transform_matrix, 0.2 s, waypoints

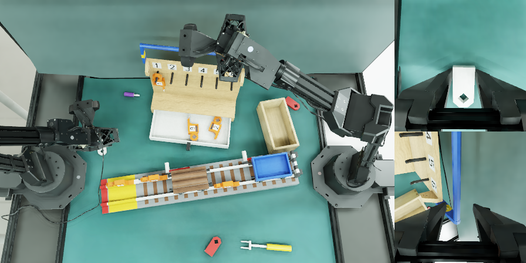R 263 -72 342, 51 -6 -86, 86 -10 51, 34. L 126 339 14, 26 6 -97, 21 -98 0, 27. Camera -198 26 1035, 33 -2 -94, -1 -100 1
right matrix: 0.114 0.856 0.505 0.263 0.994 -0.096 -0.061 -0.072 -0.004 0.509 -0.861 0.342; gripper: 0.034
left matrix: 0.943 0.214 0.256 0.126 0.207 -0.977 0.057 0.339 0.262 0.000 -0.965 0.014; gripper: 0.027

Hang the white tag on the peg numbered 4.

right matrix: 0.111 0.855 0.507 0.262 0.994 -0.096 -0.057 -0.072 0.000 0.510 -0.860 0.342
left matrix: 0.942 0.214 0.257 0.127 0.207 -0.977 0.057 0.339 0.264 -0.001 -0.965 0.016; gripper: 0.000
